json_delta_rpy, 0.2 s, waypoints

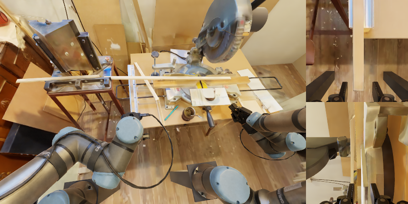R 359 -562 88, 93 38 0, 0 0 -100, 26. L 227 32 103, 14 -1 -99, 0 -100 1, 39. Camera 78 -1 775, 46 -11 -88, -13 -99 5

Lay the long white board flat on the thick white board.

{"right": {"position": {"x": -46.1, "y": -54.3, "z": 1.9}, "rotation": {"roll": 0.1, "pitch": 0.0, "yaw": -5.4}}, "left": {"position": {"x": 10.4, "y": -20.1, "z": 23.8}, "rotation": {"roll": -0.6, "pitch": -2.2, "yaw": -5.1}, "grip": 0.45}}
